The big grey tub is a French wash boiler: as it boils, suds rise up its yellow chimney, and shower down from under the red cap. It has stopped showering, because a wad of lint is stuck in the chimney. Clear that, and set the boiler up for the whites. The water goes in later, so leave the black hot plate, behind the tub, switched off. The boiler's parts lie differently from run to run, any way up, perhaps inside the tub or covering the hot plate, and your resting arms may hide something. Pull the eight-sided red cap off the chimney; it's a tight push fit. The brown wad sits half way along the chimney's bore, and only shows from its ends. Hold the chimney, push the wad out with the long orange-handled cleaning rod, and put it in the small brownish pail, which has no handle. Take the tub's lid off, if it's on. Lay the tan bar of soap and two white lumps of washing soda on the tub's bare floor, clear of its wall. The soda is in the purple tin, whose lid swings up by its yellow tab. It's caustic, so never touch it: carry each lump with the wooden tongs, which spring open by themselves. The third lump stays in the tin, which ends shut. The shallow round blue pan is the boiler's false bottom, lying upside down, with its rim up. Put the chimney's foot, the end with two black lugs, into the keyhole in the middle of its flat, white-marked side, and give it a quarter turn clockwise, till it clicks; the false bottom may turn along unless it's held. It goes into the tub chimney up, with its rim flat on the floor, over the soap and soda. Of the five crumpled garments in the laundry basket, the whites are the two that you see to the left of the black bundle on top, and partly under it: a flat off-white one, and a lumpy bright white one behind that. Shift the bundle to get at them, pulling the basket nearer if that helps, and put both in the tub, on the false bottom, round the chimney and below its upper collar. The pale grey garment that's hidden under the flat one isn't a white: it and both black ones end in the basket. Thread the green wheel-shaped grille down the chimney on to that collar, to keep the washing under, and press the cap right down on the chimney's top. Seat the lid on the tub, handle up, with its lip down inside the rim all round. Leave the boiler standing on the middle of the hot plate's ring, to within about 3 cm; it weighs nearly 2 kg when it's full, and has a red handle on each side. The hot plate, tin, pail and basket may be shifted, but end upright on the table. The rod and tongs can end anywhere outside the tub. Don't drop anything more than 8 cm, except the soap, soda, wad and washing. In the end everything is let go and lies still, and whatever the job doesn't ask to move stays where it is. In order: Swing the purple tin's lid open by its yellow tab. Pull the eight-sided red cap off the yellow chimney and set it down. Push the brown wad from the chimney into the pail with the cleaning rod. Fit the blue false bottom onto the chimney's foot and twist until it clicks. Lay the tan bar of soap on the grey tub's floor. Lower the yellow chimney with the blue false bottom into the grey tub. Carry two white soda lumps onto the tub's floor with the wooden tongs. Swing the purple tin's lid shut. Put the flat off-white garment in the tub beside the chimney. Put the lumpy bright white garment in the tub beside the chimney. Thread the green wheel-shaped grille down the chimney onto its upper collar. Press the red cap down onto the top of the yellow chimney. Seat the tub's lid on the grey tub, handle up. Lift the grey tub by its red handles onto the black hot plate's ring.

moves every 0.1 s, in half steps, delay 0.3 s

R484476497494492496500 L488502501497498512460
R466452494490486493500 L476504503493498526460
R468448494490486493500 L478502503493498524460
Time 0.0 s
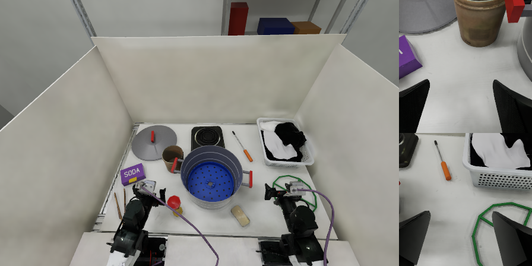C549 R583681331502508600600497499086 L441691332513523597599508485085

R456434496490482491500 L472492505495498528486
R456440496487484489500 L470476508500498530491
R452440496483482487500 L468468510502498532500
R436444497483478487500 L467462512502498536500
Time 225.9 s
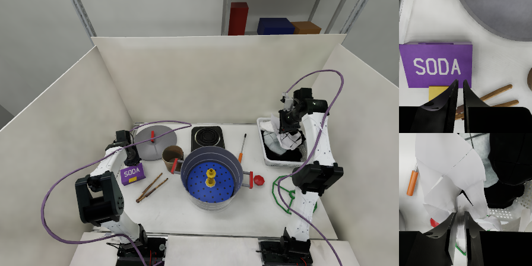C549 R598656389499586551600500503009 L406695366482589542592500540005

R500494502
R498494502
R498494502
R498496502
R500496502
R500496502
R500496502
R475488485502492500492
R452482466500484500492
R456484464500486500492
R438460453506480500492
R429442452510476499492
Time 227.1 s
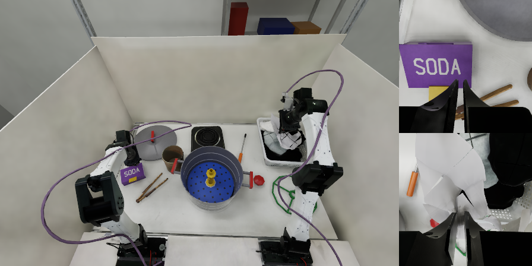C549 R598657389498587550600500503009 L406695366482589542592500540005

R421442442510472499492
R434450453508476500492
R433464447504476500492
R433470445502474500492
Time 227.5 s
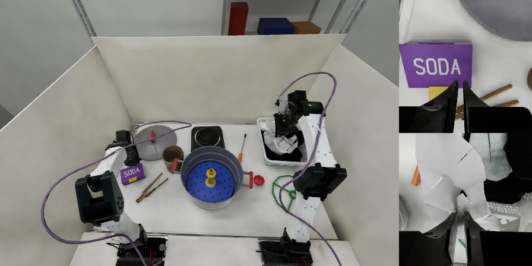C549 R590656384495588548600500510009 L406695366482589542592500540005

R423476434498472500492
R435474445502476500492
R435472439502476500492
R435476433500476500492
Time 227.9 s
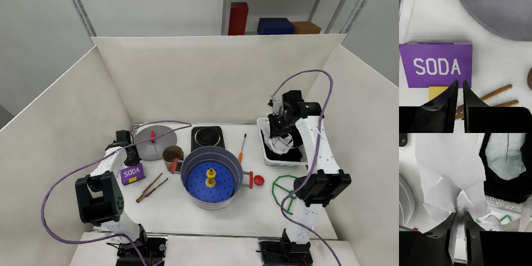C549 R580652378491587548598500520009 L406695366482589542592500540005

R426480428500472500492
R439482441500476500492
R441484439500476500492
R441486439500476500492
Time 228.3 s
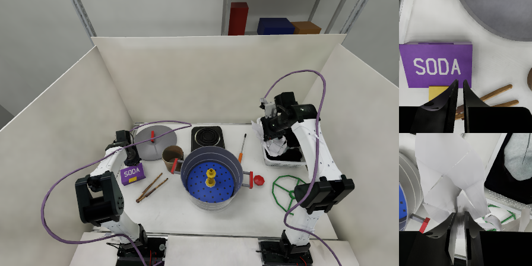C549 R570650372485587547595499530009 L406695366482589542592500540005

R428492428496472498492
R441490439498478500492
R443490437498478500492
R447494433498480498492
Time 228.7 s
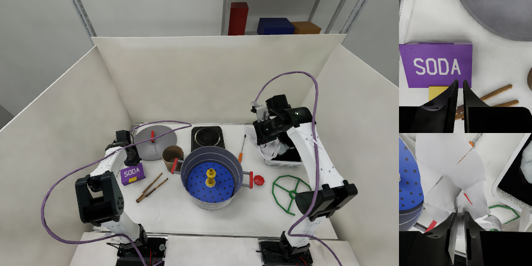C549 R560649365480587545591499541009 L406695366482589542592500540005

R434496425496476498492
R447496437498480498492
R451496436498482498492
R453498436496484498492
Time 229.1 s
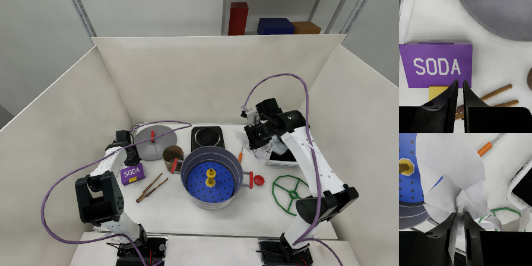C549 R550648358475587542586499551009 L406695366482589542592500540005

R442498429496480498492
R428498422498476500492
R432500419496476498492
R438498425496480498492
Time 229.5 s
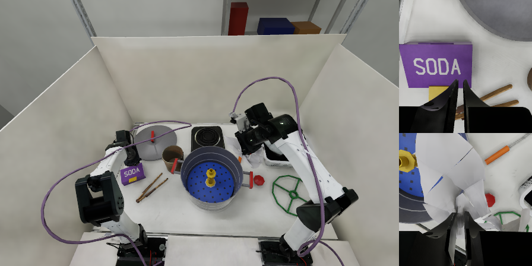C549 R540648352471587539579499561009 L406695366482589542592500540005

R438496429498480498492
R440498431498480498492
R443498435498480498492
R447500439498482498492
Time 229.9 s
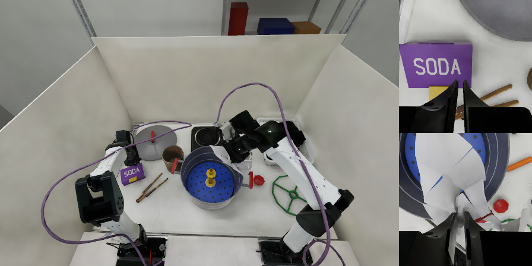C549 R527649342466588533569500572009 L406695366482589542592500540005

R453500448498484496492
R460502456498488496492
R466504466498490496492
R477508471496494494492
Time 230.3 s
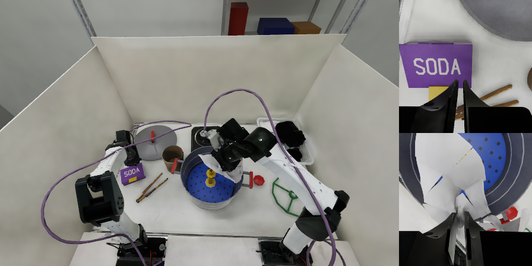C549 R516648333462588528560500580009 L406695366482589542592500540005

R483506475496494494492
R487504477498496494492
R491506476498496494492
R493506476498496494492
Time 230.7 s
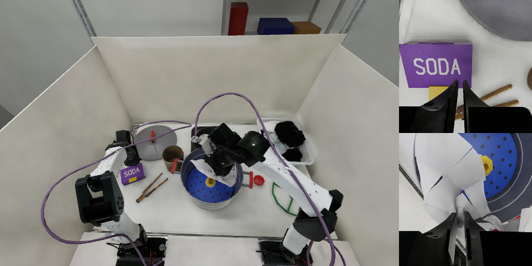C549 R510648328459588526555500584009 L406695366482589542592500540005

R493506478496496494492
R493506480496496494492
R495506480496496494492
R501506482496498494492
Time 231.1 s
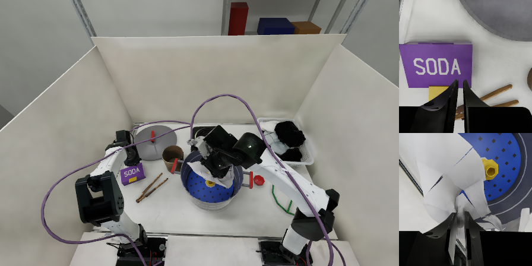C549 R507648326459588525552500585009 L406695366482589542592500540005

R505504484
R505504486
R505504488
R505504488
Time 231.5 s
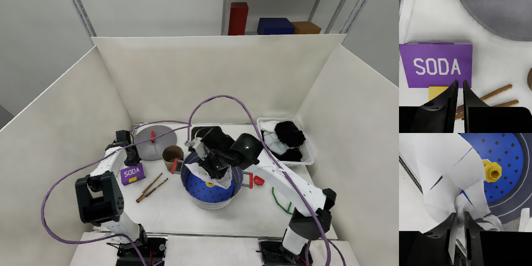C549 R505649325459588524551500586009 L406695366482589542592500540005

R505504490
R506504494
R504502496
hold
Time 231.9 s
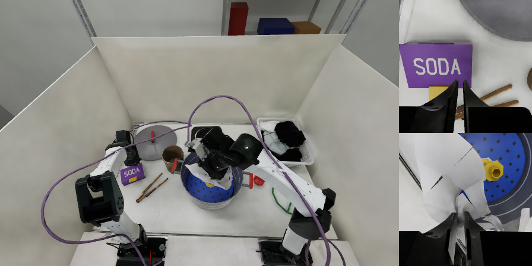C549 R505649324460588523551501586009 L406695366482589542592500540005

hold
hold
hold
hold
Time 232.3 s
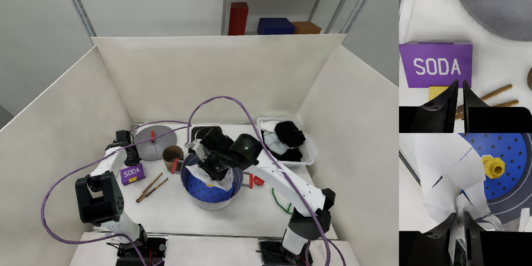C549 R506649324461589522551501586009 L406695366482589542592500540005

R500518500
R500538500
R500556502
R498552502504500506491
R492536506509500514492
R489528511513500515491
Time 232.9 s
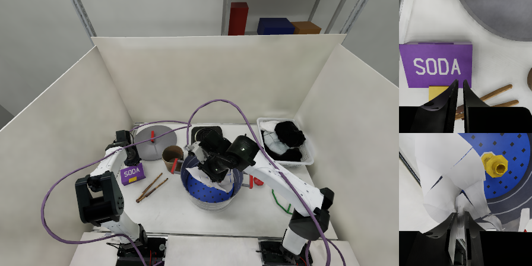C549 R507654323464591520551501586009 L406695366482589542592500540005

R487530511513500515491
R487536513511500513492
R487540511509500514491
R487540511509500514491
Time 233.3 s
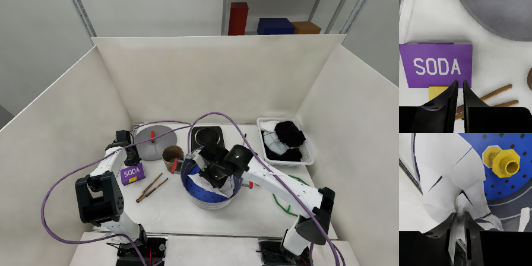C549 R508665322466592519551501586009 L406695366482589542592500540005

R488536509509500514491
R490528508509500512491
R490520507507500512491
R492514504507500510492
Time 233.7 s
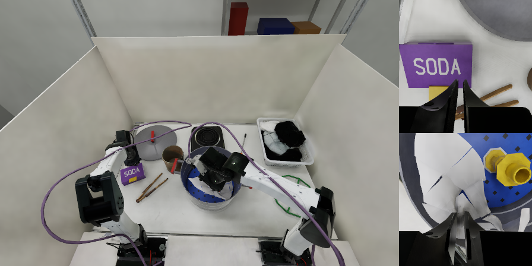C549 R507674323465592520551501586009 L406695366482589542592500540005

R494510504507500510491
R494508504507500510491
R496504502507500510491
R496504502505500510491
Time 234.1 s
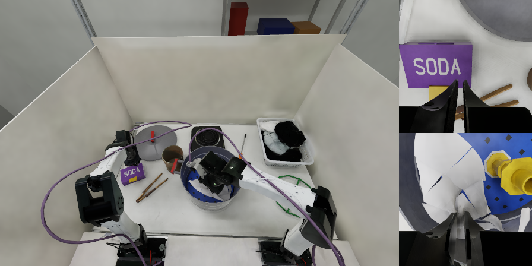C549 R507680323464591521551500586009 L406695366482589542592500540005

R496502502505500510492
R498500502504500508492
R498496500504500508534
R498492500504500508534
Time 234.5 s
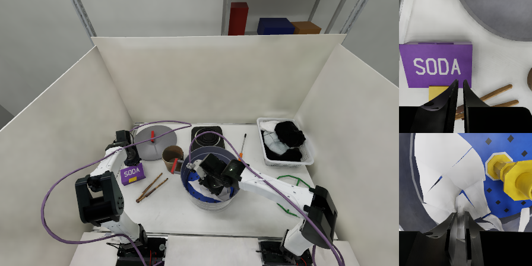C549 R507684323464591521551500586009 L406695366482589542592500540005

R498490500504500508529
R500490500504500508500
R500490500502500506500
R502490500502500506500
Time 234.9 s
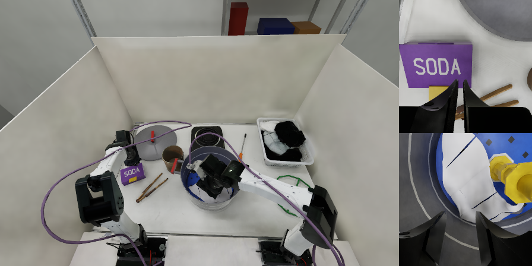C549 R506685323463590522551500586041 L406695366482589542592500540005

R500490500
R500494500
hold
hold
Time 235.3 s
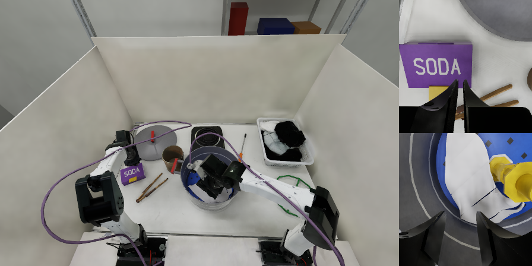C549 R506684323462590523551500586042 L406695366482589542592500540005

R500504500
R502504500
R502504500
hold
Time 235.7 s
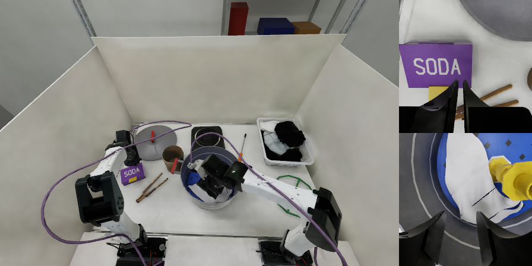C549 R506683324461589524551500586042 L406695366482589542592500540005

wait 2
R504474498
R508446496
R514412491
R515384489
R520380499500502500513
R528390509500508498513
R530430537500516498510
R529472563500522496500
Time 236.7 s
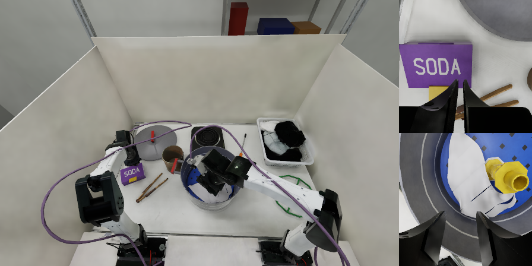C549 R506675324460588524551500586042 L406695366482589542592500540005

R524508581498528492500
R513520561496520492500
R511516566500522494500
R514506573504522498500
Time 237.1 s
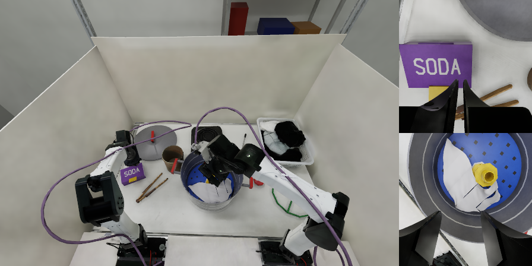C549 R508659330457585531557500582055 L406695366482589542592500540005

R515498593508528502500
R512500579508524500500
R514504581510524499500
R514502585510524501500
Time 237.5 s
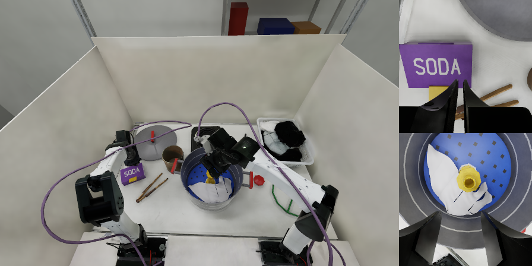C549 R510661338461586532564500577055 L406695366482589542592500540005

R517498601512526503500
R512498585512522503500
R520502585512524501500
R522502583510524501500
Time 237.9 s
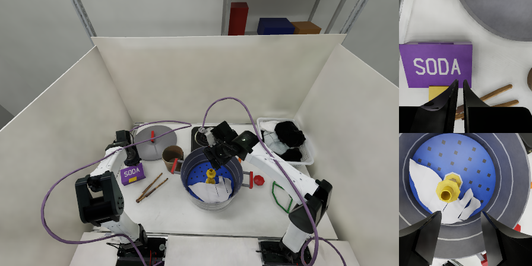C549 R513662350465585539574499568055 L406695366482589542592500540005

R527500597512526503500
R520500583510522501500
R530504585510524501500
R532502582512524501500
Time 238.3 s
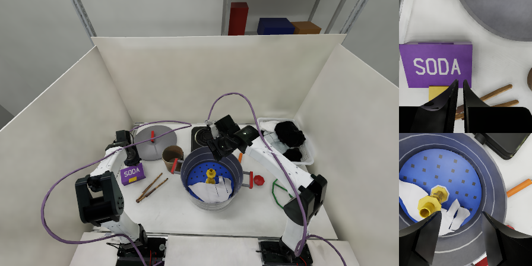C549 R517663361469583546581498559055 L406695366482589542592500540005

R537502594514526501500
R528502577512520501500
R536502582512522499500
R540504580512524499500
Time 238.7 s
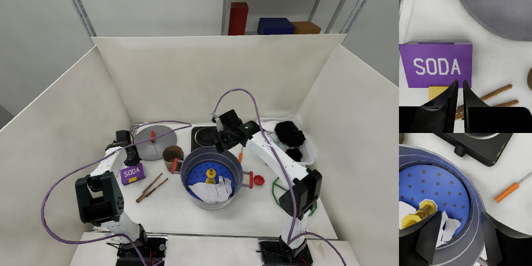C549 R522664370472582550586498551055 L406695366482589542592500540005

R549502592514526501500
R538504574512522501500
R546504576510522499500
R548504576512524499500
